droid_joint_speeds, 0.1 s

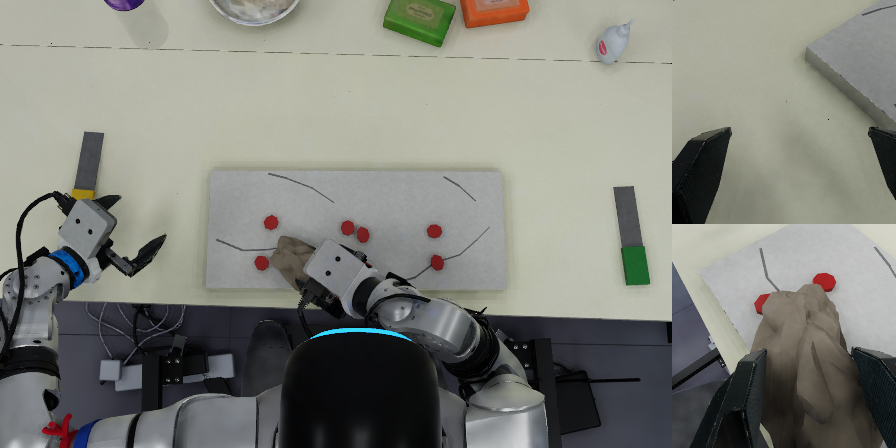R joints -22 -11 35 -49 34 86 -11, 192 53 67, 44 66 -62, 83 -56 0, 50. L joints 18 82 2 12 -58 -5 -48, 254 290 69, 64 -53 -56, -64 -77 0, 80. Camera 76 23 921, 20 0 -98, 0 -100 0

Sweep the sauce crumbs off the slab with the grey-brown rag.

[-0.26, 0.06, 0.37, 0.33, 0.69, -0.23, -0.71, 0.88, 0.00, 0.00, 0.00, 0.00, 0.00, 0.00, 0.00, 0.00]
